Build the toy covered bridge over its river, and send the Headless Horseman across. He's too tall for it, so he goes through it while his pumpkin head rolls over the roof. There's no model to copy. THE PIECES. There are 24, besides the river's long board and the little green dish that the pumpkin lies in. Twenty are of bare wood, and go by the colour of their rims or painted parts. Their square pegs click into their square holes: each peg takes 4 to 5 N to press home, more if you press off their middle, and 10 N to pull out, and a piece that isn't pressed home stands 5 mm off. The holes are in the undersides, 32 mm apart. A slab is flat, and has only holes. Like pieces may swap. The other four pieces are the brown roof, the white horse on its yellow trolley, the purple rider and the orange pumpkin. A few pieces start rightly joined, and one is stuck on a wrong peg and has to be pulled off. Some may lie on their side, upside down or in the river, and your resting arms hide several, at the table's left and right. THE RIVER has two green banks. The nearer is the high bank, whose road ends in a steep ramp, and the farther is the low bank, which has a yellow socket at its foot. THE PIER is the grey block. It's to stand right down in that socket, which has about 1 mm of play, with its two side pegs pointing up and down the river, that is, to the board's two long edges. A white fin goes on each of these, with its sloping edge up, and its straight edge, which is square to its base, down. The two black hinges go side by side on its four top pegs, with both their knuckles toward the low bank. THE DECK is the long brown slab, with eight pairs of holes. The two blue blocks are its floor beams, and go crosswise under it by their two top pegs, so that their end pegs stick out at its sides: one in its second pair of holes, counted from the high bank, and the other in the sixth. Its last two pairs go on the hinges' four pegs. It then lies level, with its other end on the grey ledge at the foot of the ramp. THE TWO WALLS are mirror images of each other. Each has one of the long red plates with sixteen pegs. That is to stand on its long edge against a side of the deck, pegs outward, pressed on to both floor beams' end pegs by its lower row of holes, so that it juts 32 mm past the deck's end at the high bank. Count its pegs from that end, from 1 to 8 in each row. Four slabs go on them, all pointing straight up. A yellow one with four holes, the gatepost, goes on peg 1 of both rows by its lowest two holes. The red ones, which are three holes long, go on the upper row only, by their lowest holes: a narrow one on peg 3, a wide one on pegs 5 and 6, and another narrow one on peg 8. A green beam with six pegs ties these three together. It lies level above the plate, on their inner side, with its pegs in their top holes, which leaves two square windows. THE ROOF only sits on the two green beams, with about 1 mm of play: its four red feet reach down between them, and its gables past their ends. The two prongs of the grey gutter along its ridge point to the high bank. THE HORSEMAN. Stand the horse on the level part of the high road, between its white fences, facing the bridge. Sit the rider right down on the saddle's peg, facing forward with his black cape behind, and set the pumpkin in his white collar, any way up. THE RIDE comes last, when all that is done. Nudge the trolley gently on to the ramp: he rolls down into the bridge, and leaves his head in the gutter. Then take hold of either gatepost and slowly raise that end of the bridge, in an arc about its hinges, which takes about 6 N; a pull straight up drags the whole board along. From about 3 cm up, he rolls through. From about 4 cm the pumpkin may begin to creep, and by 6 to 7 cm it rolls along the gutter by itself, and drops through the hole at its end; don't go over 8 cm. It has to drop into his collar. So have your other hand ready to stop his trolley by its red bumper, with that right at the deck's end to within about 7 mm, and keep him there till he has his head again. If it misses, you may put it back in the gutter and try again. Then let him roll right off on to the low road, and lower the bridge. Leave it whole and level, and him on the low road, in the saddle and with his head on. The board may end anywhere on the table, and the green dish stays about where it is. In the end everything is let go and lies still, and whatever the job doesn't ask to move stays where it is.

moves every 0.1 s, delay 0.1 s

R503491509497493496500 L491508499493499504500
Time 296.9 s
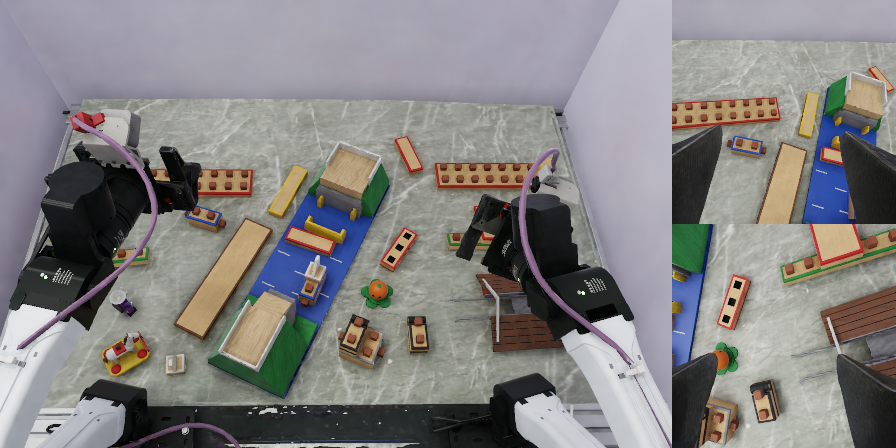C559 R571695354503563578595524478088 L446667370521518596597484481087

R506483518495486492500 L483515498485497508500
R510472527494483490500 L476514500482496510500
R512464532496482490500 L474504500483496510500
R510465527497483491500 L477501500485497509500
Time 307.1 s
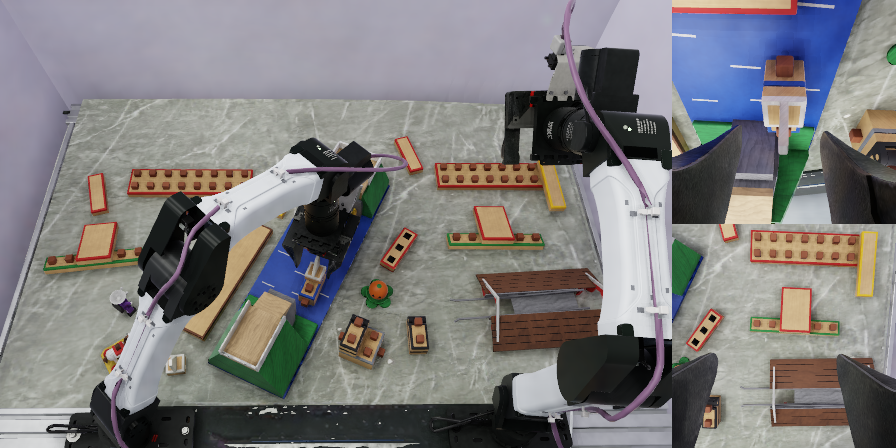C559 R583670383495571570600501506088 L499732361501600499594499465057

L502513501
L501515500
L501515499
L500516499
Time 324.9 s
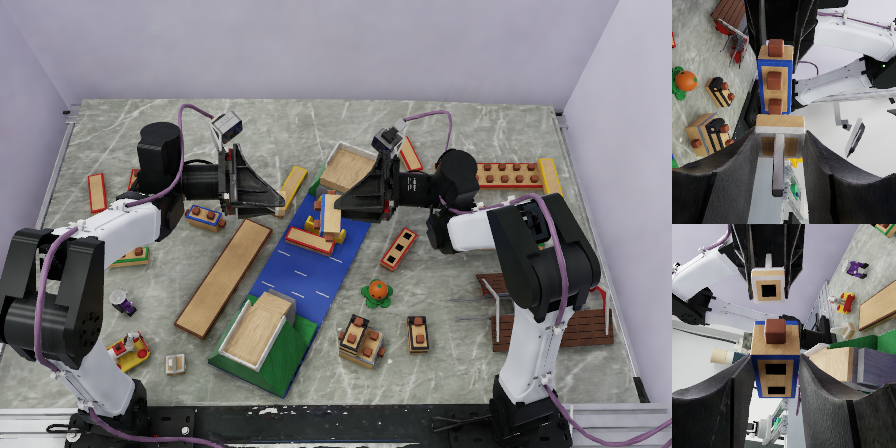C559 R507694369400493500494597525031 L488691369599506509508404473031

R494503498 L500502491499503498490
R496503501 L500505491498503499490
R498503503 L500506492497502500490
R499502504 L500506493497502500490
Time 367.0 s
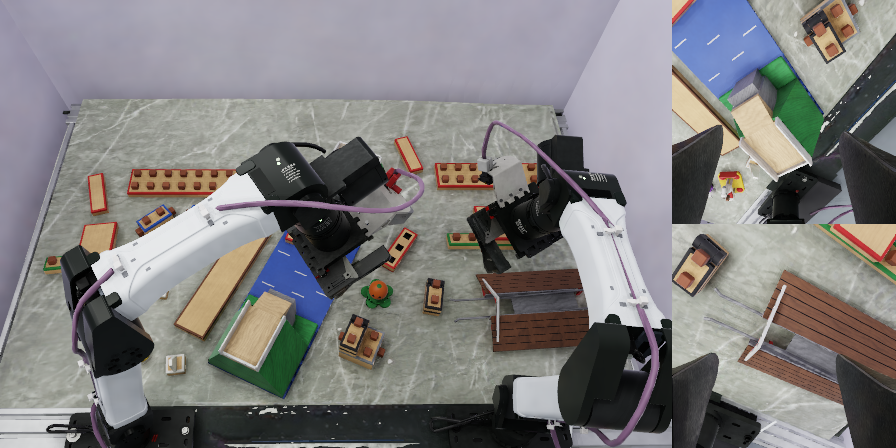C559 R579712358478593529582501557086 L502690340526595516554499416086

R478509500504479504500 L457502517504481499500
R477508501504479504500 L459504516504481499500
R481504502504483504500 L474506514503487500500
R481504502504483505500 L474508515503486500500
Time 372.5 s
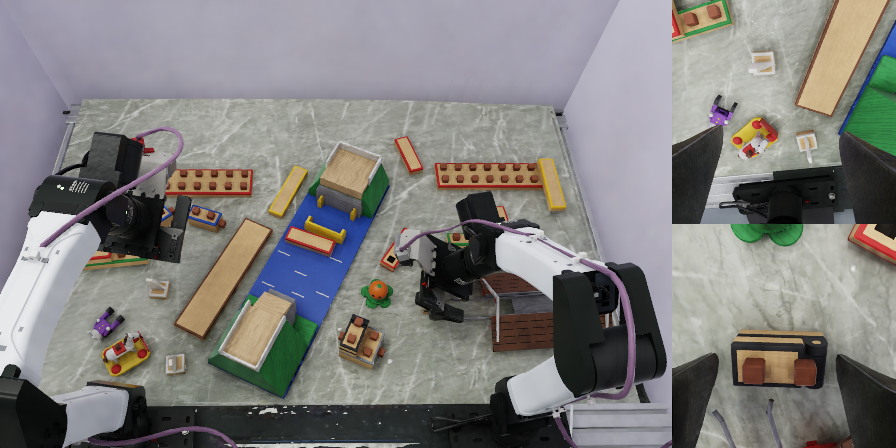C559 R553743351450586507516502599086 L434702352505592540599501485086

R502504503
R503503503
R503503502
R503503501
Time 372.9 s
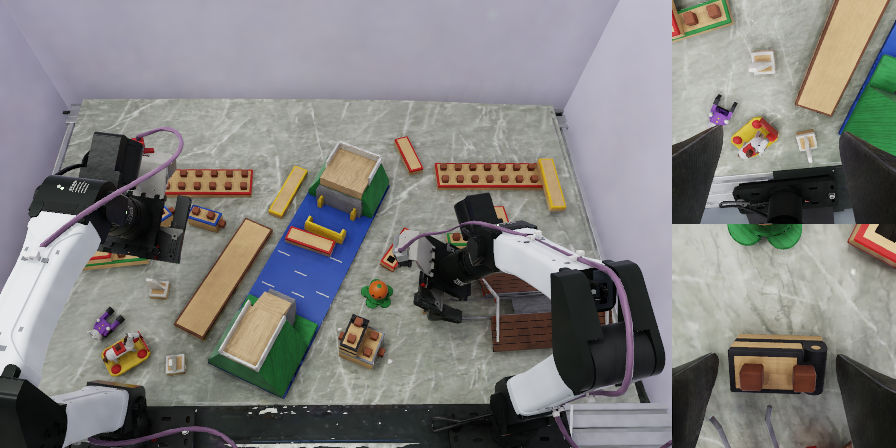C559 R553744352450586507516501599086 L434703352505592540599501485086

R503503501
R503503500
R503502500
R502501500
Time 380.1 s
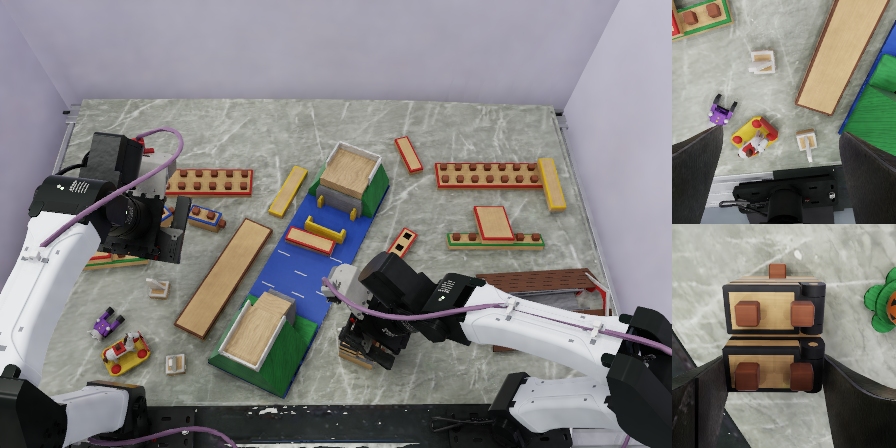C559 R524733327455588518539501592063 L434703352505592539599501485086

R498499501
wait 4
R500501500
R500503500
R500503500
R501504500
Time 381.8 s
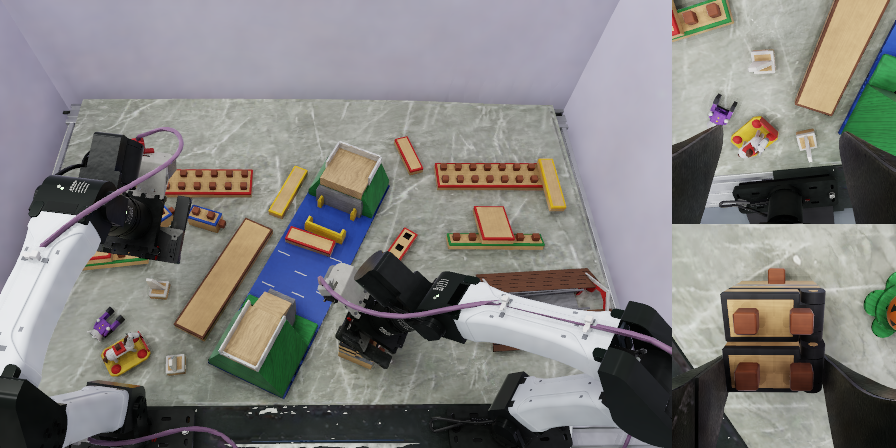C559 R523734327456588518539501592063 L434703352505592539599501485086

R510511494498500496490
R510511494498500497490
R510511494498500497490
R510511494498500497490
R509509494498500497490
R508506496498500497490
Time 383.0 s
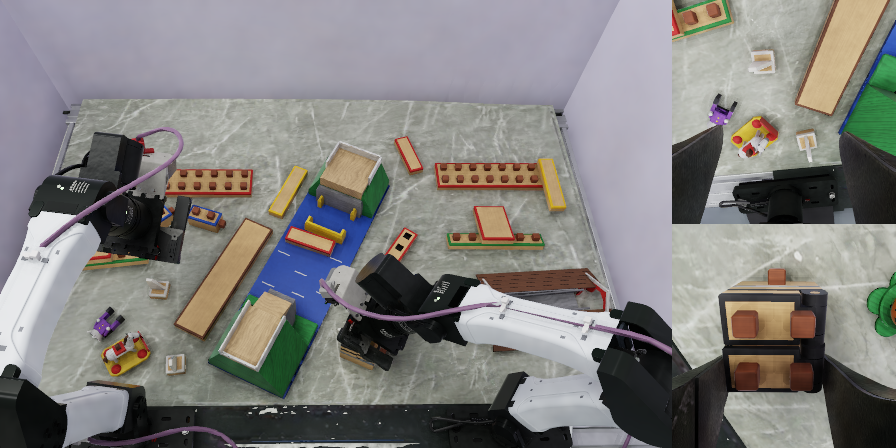C559 R524735327456588518539501592063 L434703352505592539599501485086

R515520491495500491490
R517522489494500490490
R518523488493500490490
R520523487493500489490
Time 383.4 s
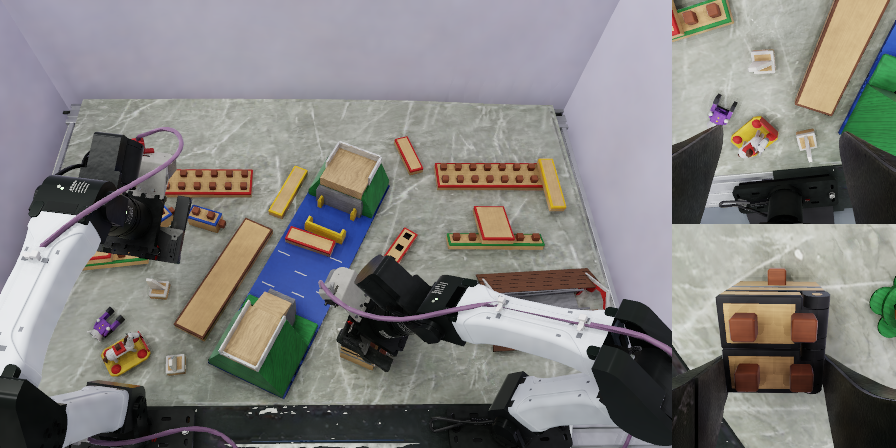C559 R524737327457589517539501592064 L434703352505592539599501485086

R522524486493500488490
R523524485492500488490
R524523485492500488490
R524523485493500488490
R524522485493500488490
R524522485493500488490
R524522485493500488490
R524522485493500488490
R524522485493500488490
R524523485493500488490
R524523485493500488490
R523523485493500488490
R524523485493500488490
R524523485493500488490
R523523485493500488490
R524523485493500488490
R524523485493500488490
R524523485492500488490
R524523485493500488490
R500500500500500500490
hold
R501501499
R502502499
R502501499
R502500498
R502500498
R502500498
R502500499
R502500498
R502500499
R502500499
R502500499
R502500499
R502500499
R502500499
R502500499
R502501498
R502501499
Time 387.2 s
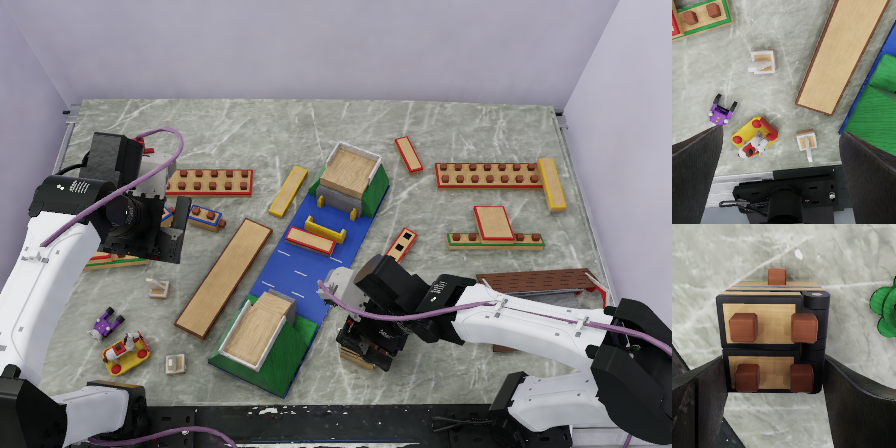C559 R524737327457589517539501592063 L434703352505592539599501485086

R502500499
hold
R501500499500500500516
R501500500500500500516
R501500500500500500515
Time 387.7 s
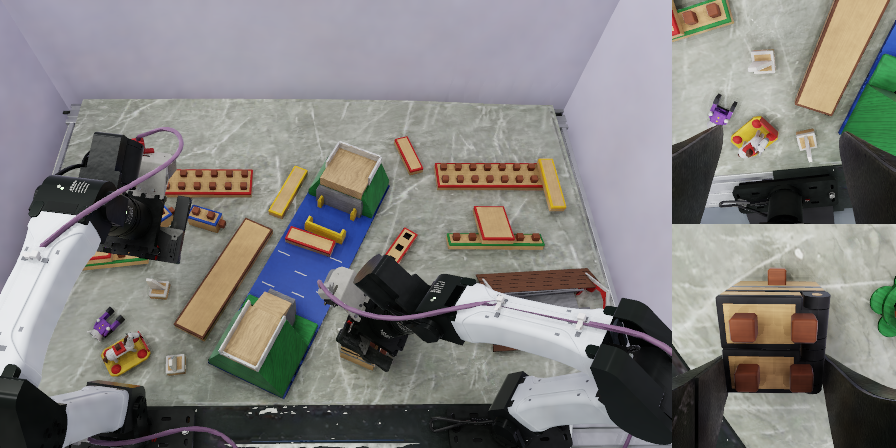C559 R526737326460591515539502592077 L434703352505592539599501485086

R495497504502500503500
R492497505503500504500
R492496506503500504500
R492496506503500504500
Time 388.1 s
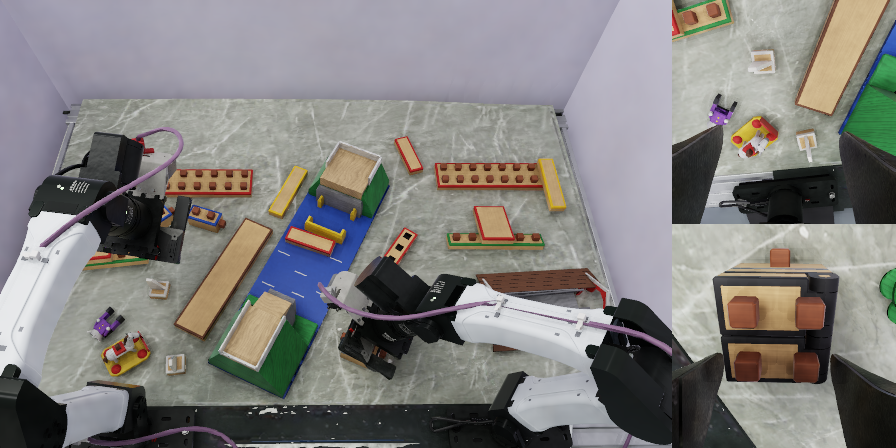C559 R527738325461591515539502592078 L434703352505592539599501485086

R493497505502500503500
R495498503
R497498502 L515502501501498500500
L529504501501497500500
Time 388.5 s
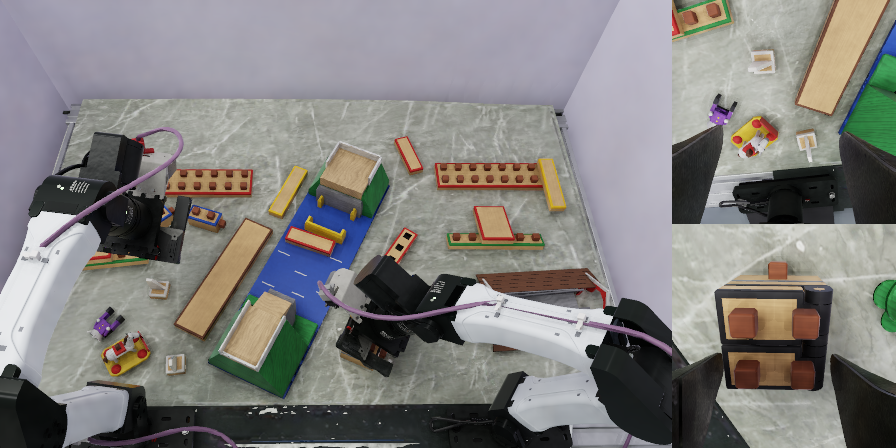C559 R525737327459590516539501592078 L434703352505592539599501486086

L531505502501497500500
R505494497499500499500 L536506502502497500500
R510489494498500497500 L535507503502496500500
R515483491497500495500 L541507502503498500500
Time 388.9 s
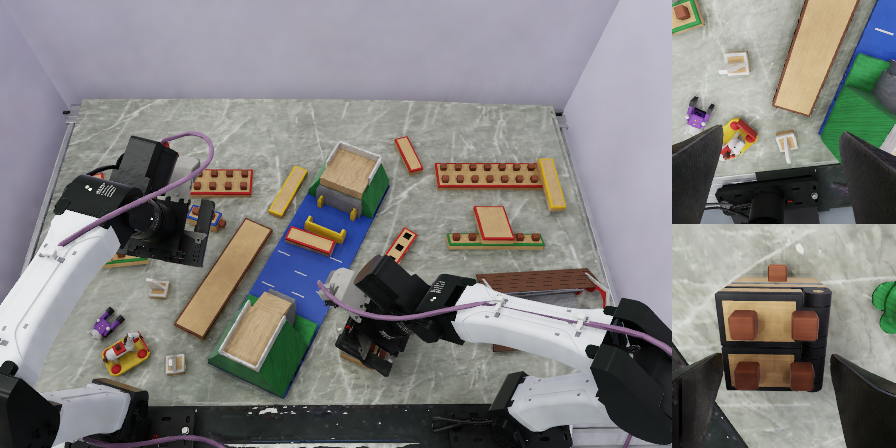C559 R525737326459590516539501592078 L446704351506592539599501483086

R513483492497500496500 L531505503503498500500
R512478494498500497500 L530505502503497500500
R513476494498500497500 L532505501503498500500
R514471494498501497500 L541506498503500500500
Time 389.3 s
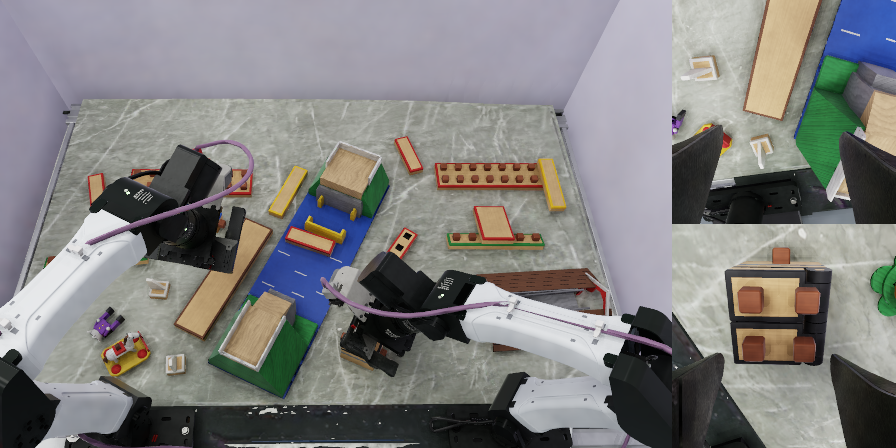C559 R528732325461591515539502592078 L457707350507592539598501481086

R512475496 L533504500504499500500
R517476500499504498500 L533502501505499499500
R523478503498507497500 L534500501506498499500
R526474506499510498500 L542502498506500499500
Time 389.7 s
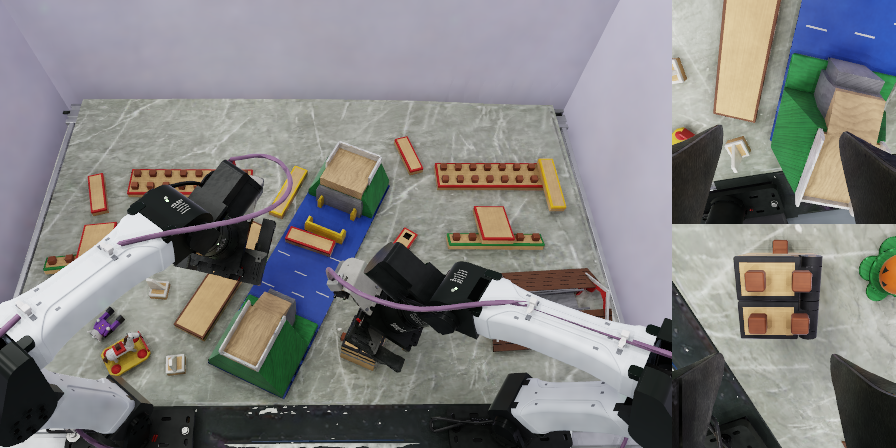C559 R530724325461591516542502591078 L467710347508592538597501477086

R520478504499508499500 L534500500505499499500
R522483506499509499500 L535497501506499497500
R526488508499512498500 L538494502507499496500
R530488513499515499500 L546495498508501496500
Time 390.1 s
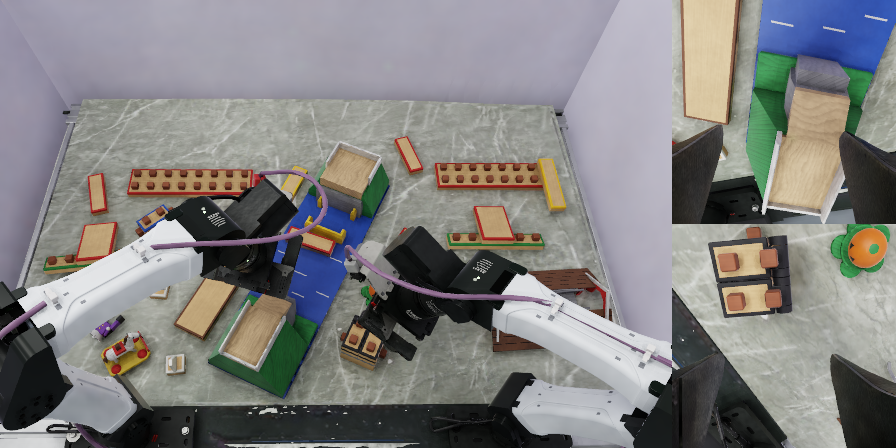C559 R536719329462590521551501586078 L477713344509592538596502474086

R523489509499512499500 L538496499507500497500
R522488509499512500500 L536497498506499497500
R524489509499512499500 L537496497507499497500
R529488512499515499500 L545497493507500496500
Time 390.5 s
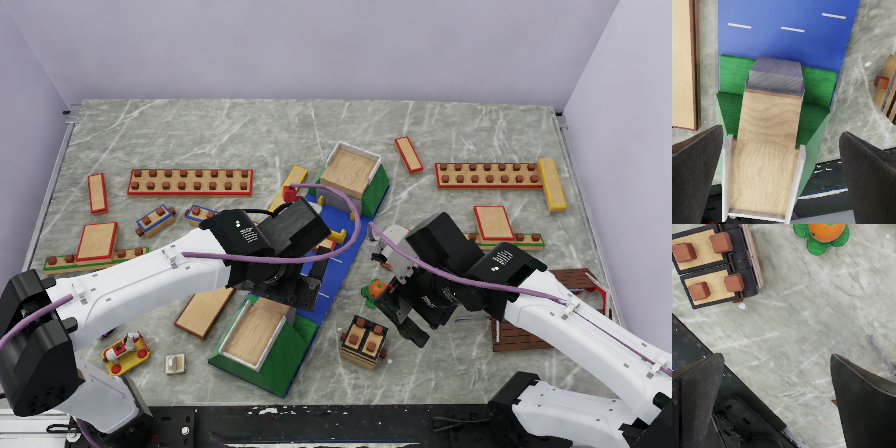C559 R542717333466590526562501578078 L488715340510591539595502470086

R523488508499511500500 L537496495507500496500
R522488507499511500500 L536496495506499496500
R524488508499512500500 L536496494507499495500
R528488511499514500500 L544497490507501495500
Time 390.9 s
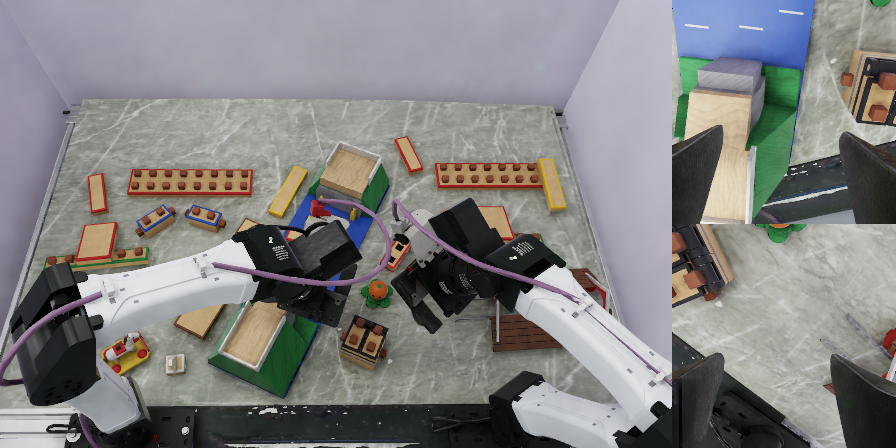C559 R549715338470590531573501568078 L498717336513591540594501467086

R521489507499510500500 L536497492506501496500
R521489507499510500500 L536497492506501495500
R522489507498510500500 L537496491507500494500
R528488511498514500500 L544497486507502494500
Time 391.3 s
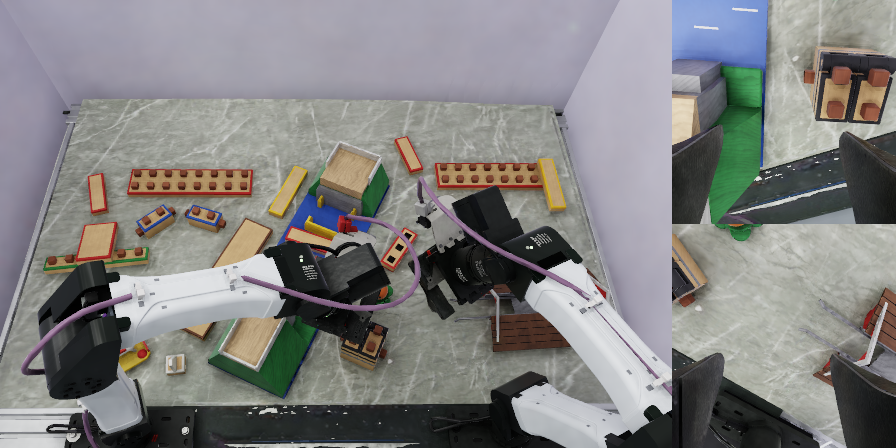C559 R556712342475590536582501557078 L508719331516590541593500463086

R521490507498510500500 L537496489506501494500
R523491508498512500500 L531503492505501495500
R528490510497515500500 L524509496505500497500
R527490511497514500500 L521509497505500498500
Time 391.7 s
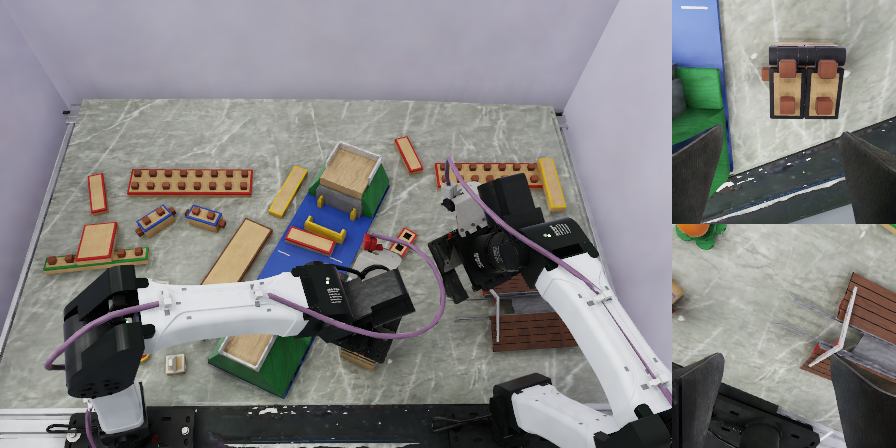C559 R564710347480590540590501543078 L516722326520589542591499459086

R527489511498514500500 L516506498504500498500
R522491508498512500500 L511498501504499497500
R522491507498512500500 L508492505505499497500
R521492507498512500500 L507493505504499497500
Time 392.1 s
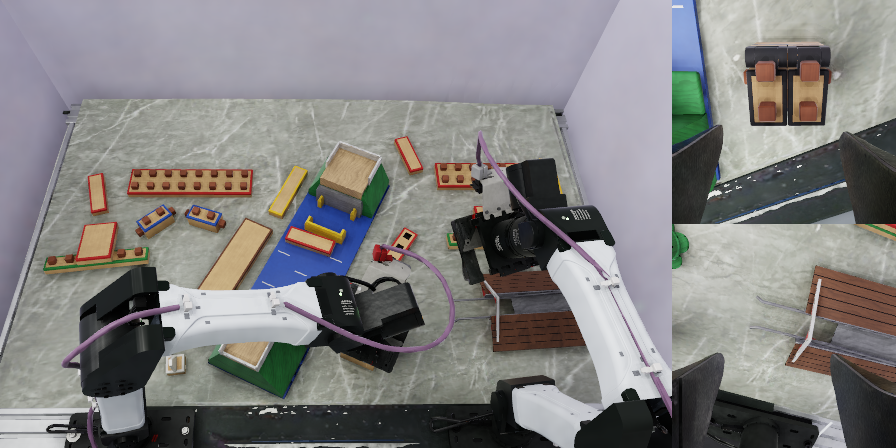C559 R573707352486590542596501529078 L519725325520589542591499458086

R517493505497510500500 L506493504504499498500
R514494503497508501500 L506493504504499498500
R512494502498507501500 L505493504504499498500
R510495501498506501500 L505494502503499498500
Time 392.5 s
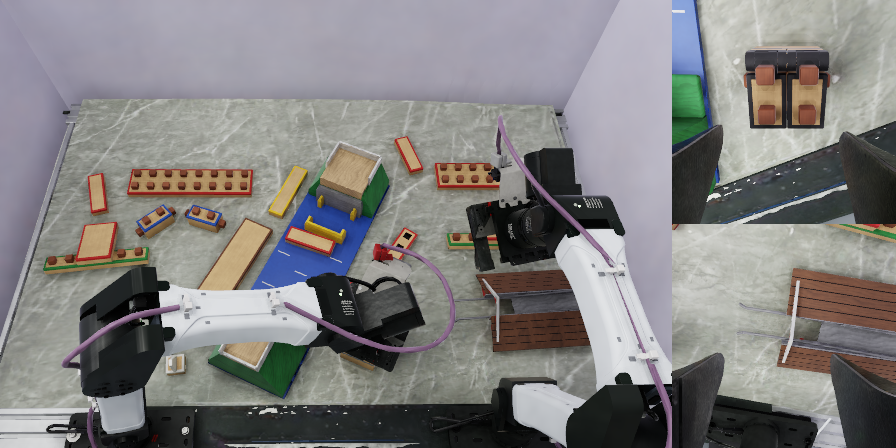C559 R577706355490590543598501521078 L519725325520588544591500458086

R509495500498506500500 L504495502
R509495501498506500500 L503496501
R509495501498506500500 L501498500
R507496499498505501500
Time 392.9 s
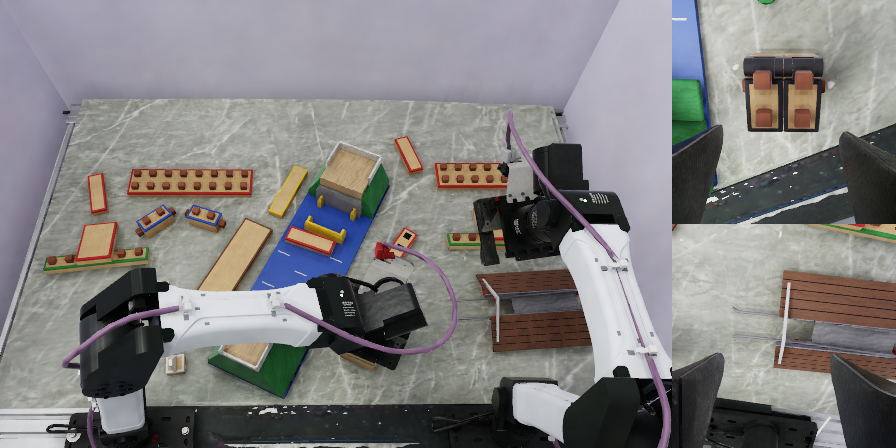C559 R579705356491590543599501517078 L520724326521586546591499459086

R505497498498503501500
R503497497
R502497497
R502497496
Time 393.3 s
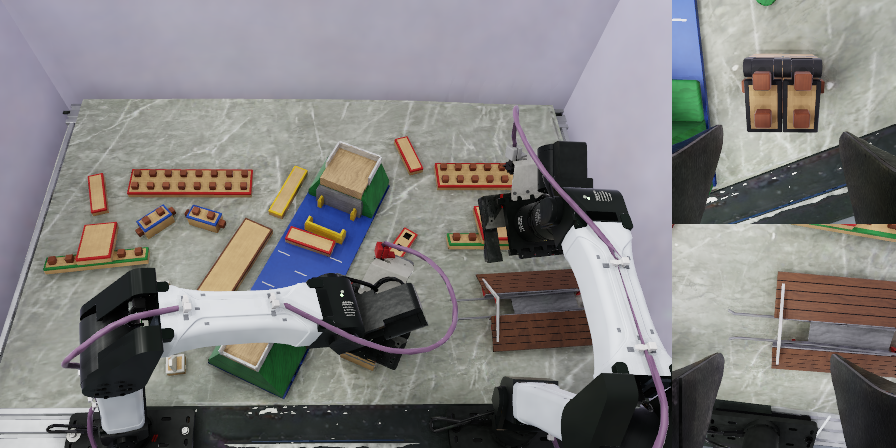C559 R580705356492590543599501515078 L520724326521586546591499459086

R502497496
R502498497
R501499497
hold
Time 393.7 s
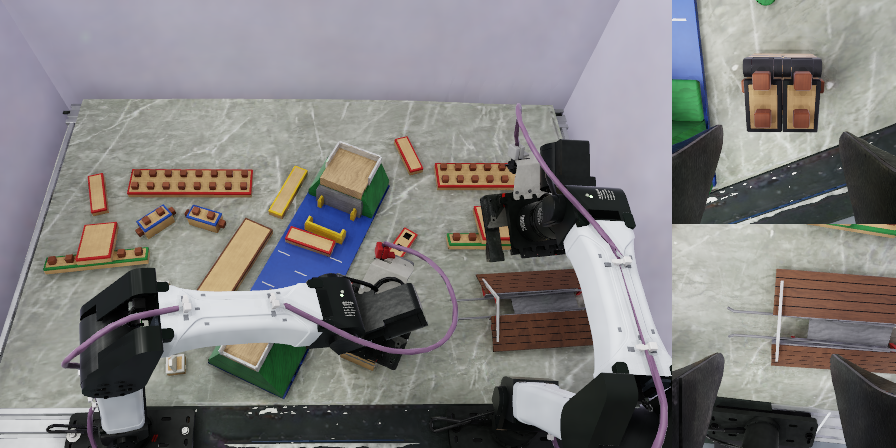C559 R581704356493590542599501514078 L520724326521586546591499459086

hold
hold
hold
hold
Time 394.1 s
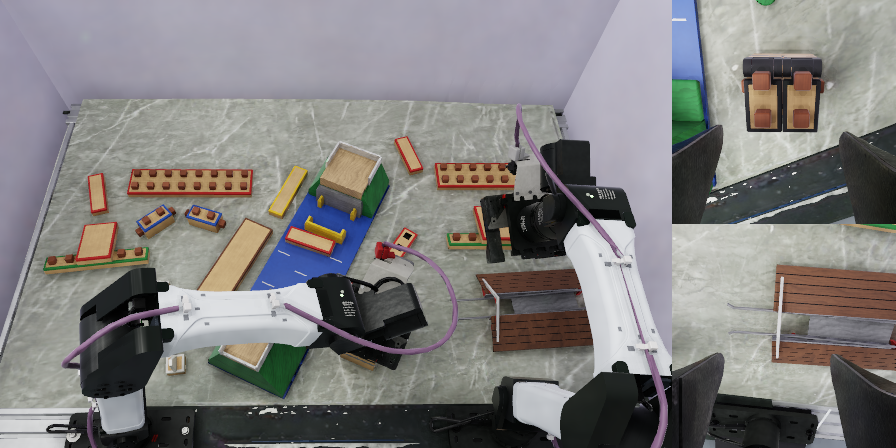C559 R581704355493591542599502514078 L520724326521586546591499459086

L500507502
L501515505
L502522506
L501529507
L500533508
L499533508
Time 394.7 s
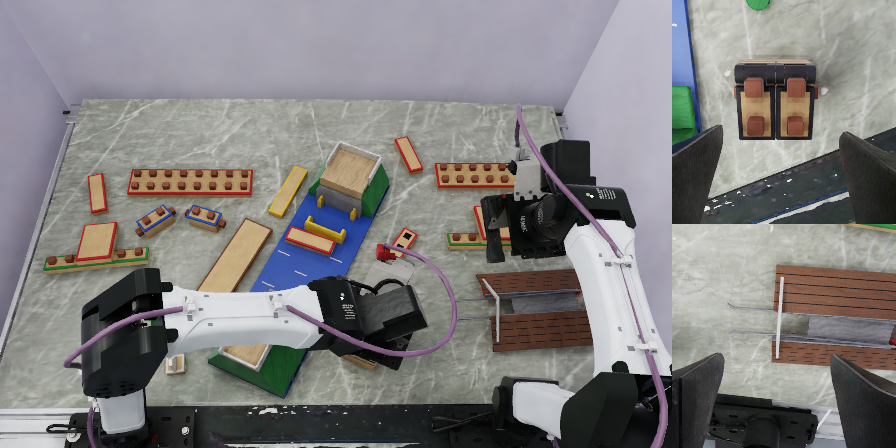C559 R581704355493591542599502514078 L522727326523586546591497459086

L499529507
L498522507
L498520507
L496520507
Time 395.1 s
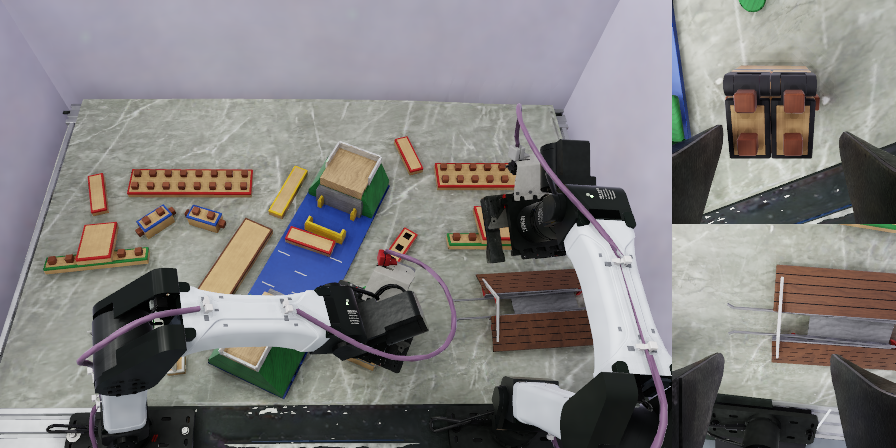C559 R581704355493591542599502514078 L524731327524585546591497459086

L495523506499501503500
L494524506499501504500
L494524506499501504500
L495521505499501504500
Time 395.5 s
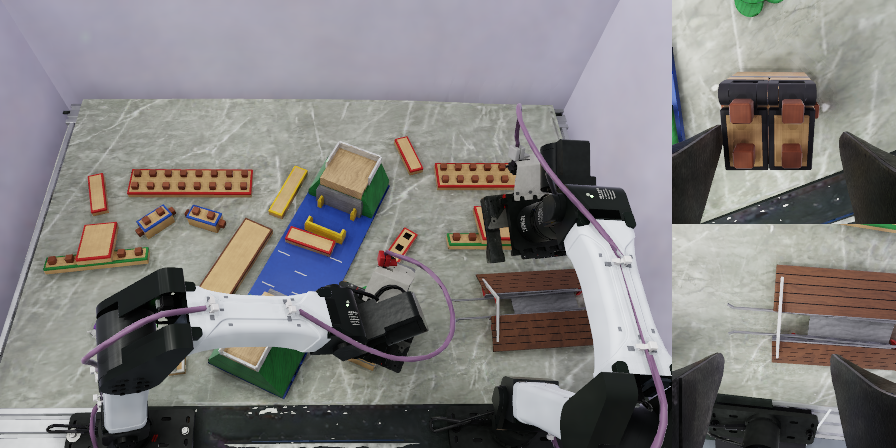C559 R581704355493591542599502514078 L524734328524585547591497459086

L494518505499501504500
L493515505498501504500
L492514504498501504500
L492514504498501504500
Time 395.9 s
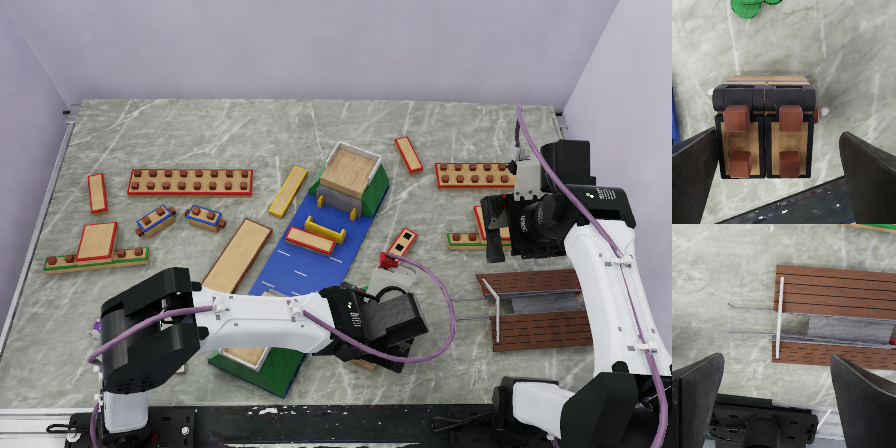C559 R581704355493591542599502514078 L524735328524585547591497459086

L493514503498501504500
L493513502499501504500
L495509500
L498504499
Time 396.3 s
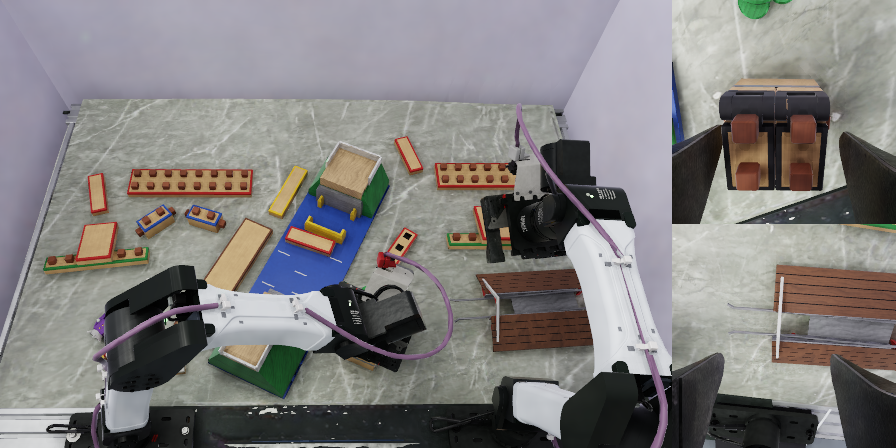C559 R581704355493591542599502514078 L522738329521586546591500459086

L501499500
hold
hold
hold
L501499500500499499460
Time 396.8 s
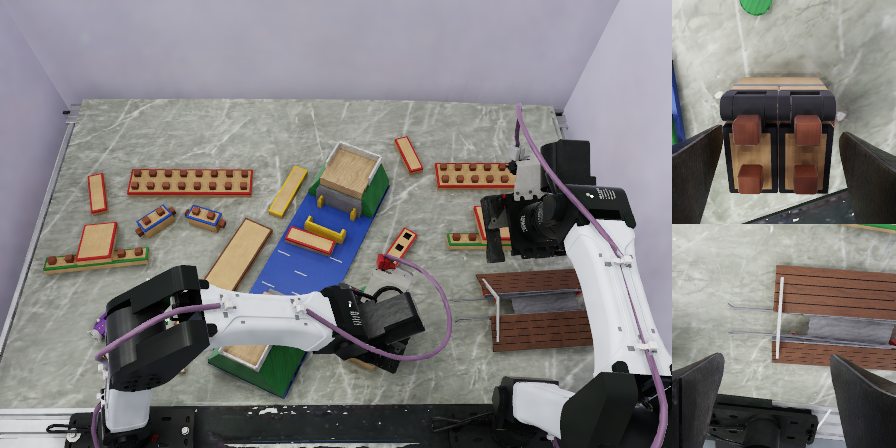C559 R581704355493591542599502514078 L522738329521587545591500458086

L501499500500499499460
L501499500500499499460
L501499500500499499460
L501499500500499499460
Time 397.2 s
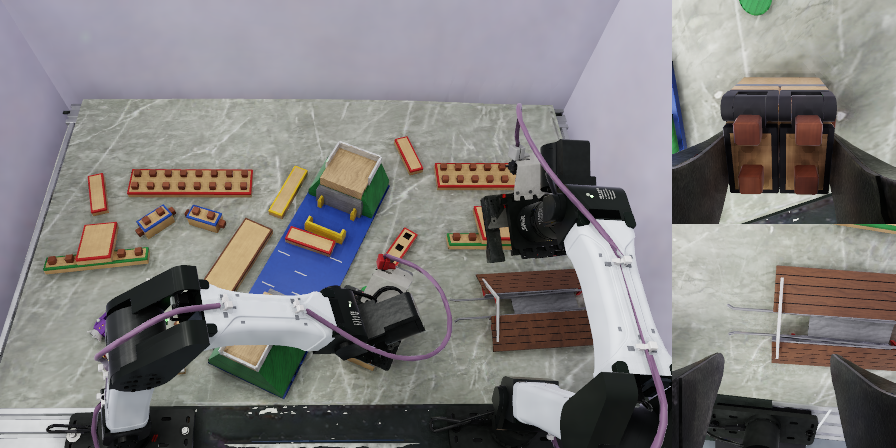C559 R581704355493591542599502514078 L522738329521587545591500458064

L501499500500499499460
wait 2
L500494500
L500489500
L500483500
L500477500
L500473500
L502469501
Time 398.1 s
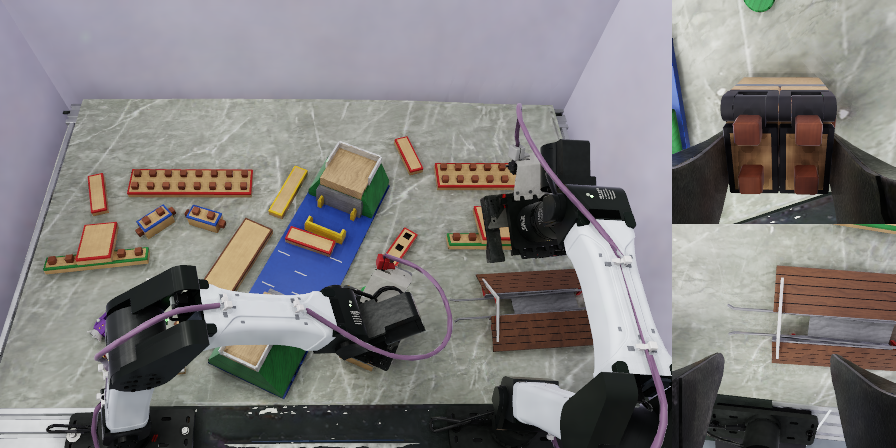C559 R581704355492591542599502514078 L521738329519587545591501459064

L504472501
L503475501501500497490
L503477501501500496490
L503478501501500496490
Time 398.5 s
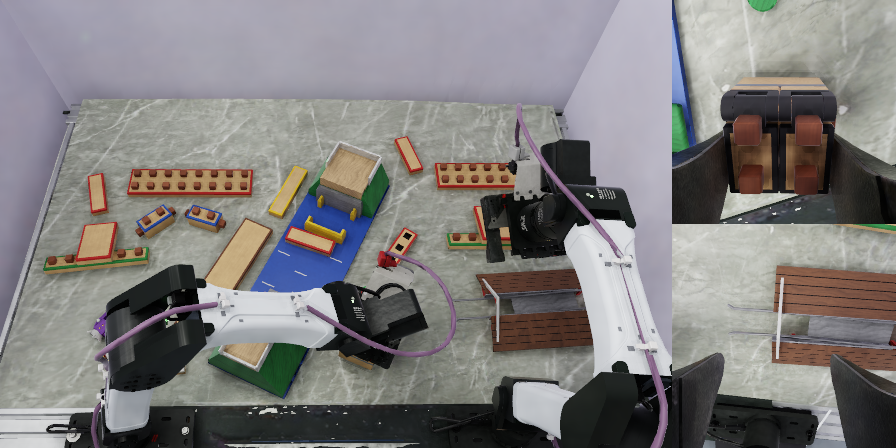C559 R581704355492591542599502514078 L521736329518588545591502459064

L505478502501500496490
L505478502501500496490
L505479502501500496490
L503486501501500497490
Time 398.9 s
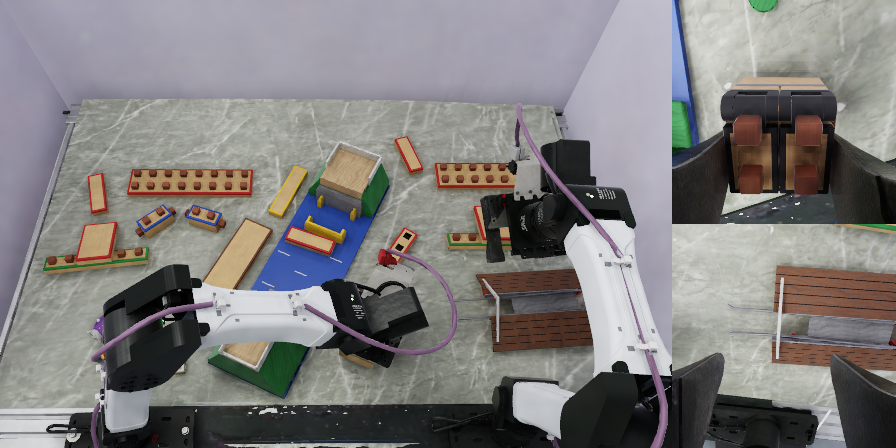C559 R581704355492591542599502514078 L522732329520587545591500459064

L500495501
L498502500
L499505500
L499505500
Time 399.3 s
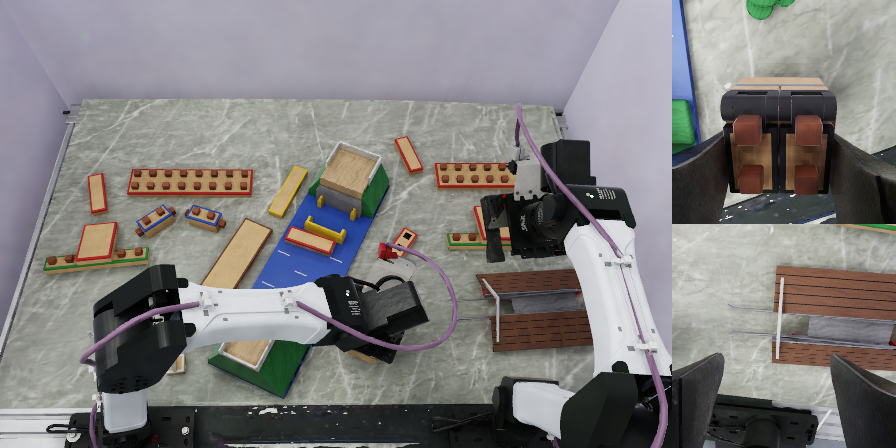C559 R581704355492591542599502514078 L522730329522586545591499459064

L500504501
L500504501
L500504501
L501504500
L501504500
L501504500
L501504500
L501503500
L501502500
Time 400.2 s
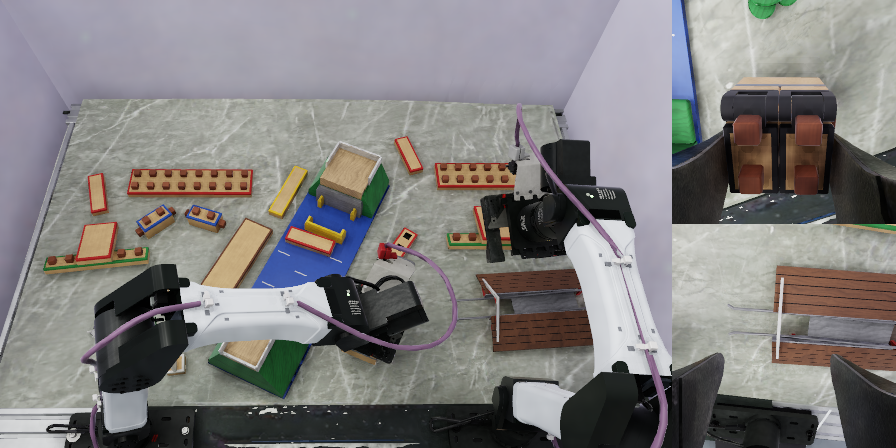C559 R581704355492591542599502514078 L522731329521587545591500459064

hold
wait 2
L497490507499502501490
L493482514499504502490
L490477527498504502490
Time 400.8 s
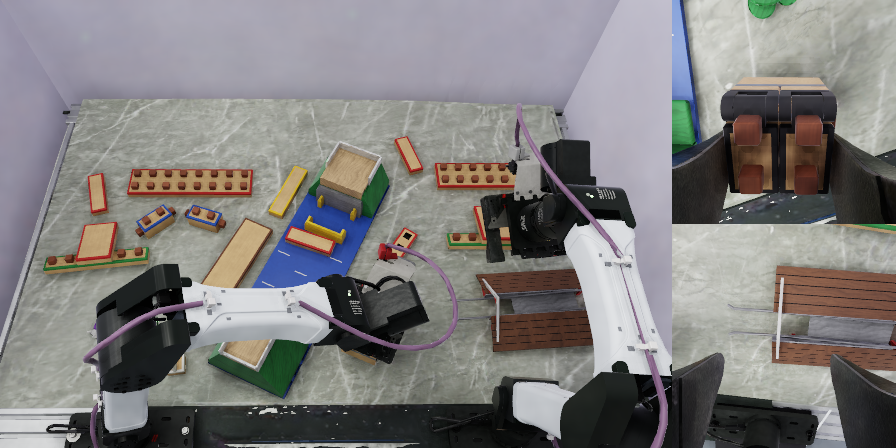C559 R581704355492591542599502514078 L522729331521587545591499459064

L486477536498505503490
L485479537498505503490
L485484538499506503490
L486490536499506503490
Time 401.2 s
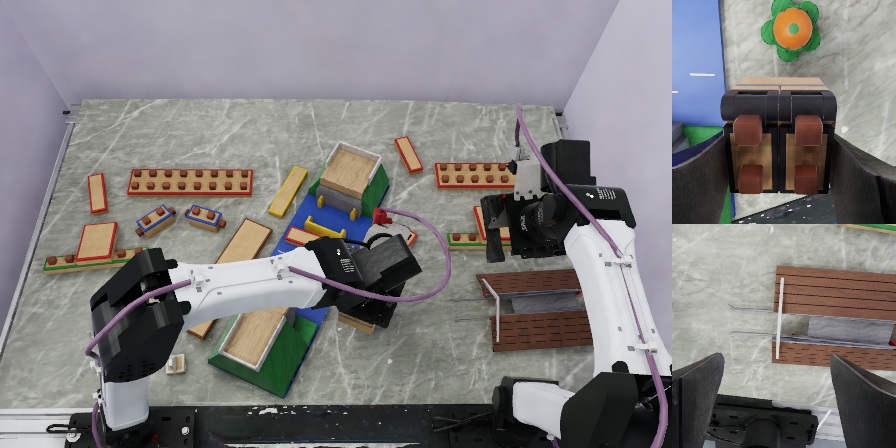C559 R581704355492591542599502514078 L520722344522587545591498459064

L486495537498506503490
L489500525498506503490
L489500526498506503490
L489499527498506502490
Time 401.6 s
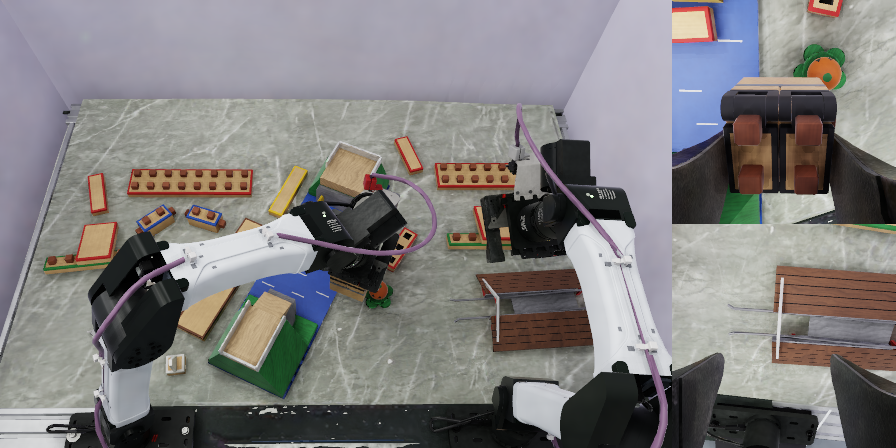C559 R581704355492591542599502514078 L515721356521587544591499459064

L490496535498505502490
L492497527499504501490
L490497529499504502490
L489498528499505502490
